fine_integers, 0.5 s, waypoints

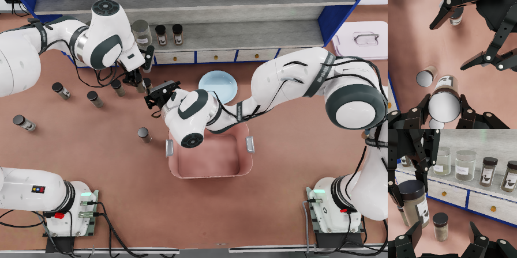R 412 172 189, 80 41 -45, 46 -89 0, 72. L 433 251 217, 0 0 -100, -98 18 0, 46. Camera -88 27 1045, 35 0 -94, -1 -100 -1
41214,17207,18874,-24134,-5865,-14905,7207,43296,25125,21712,-20150,24075,-44,4578

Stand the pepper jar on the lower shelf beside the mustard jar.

41206,17117,18918,-24121,-5854,-14910,7227,44573,23404,22048,-14304,27905,-102,551
